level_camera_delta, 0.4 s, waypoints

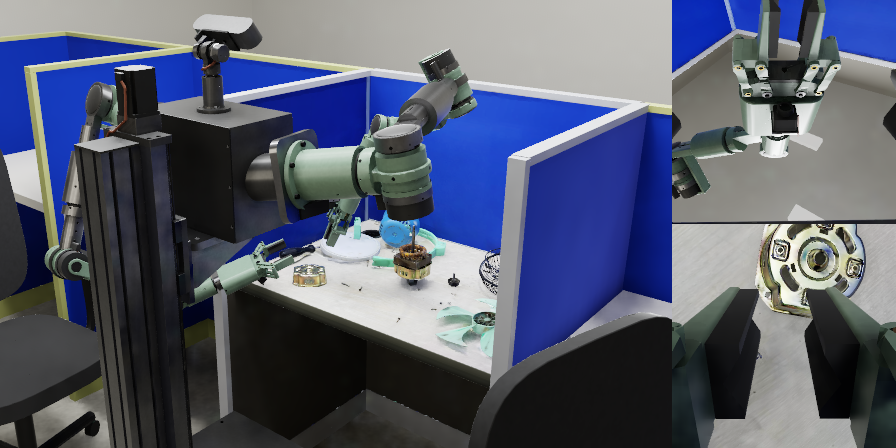R -15 732 1899, -36 93 8, -21 -16 96, 19. L -121 752 1861, 90 -37 23, -28 -10 95, 75. Camera 871, 0 34 94, 100 0 0

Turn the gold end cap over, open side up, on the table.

R473543534491519501553 L500500500500500500500
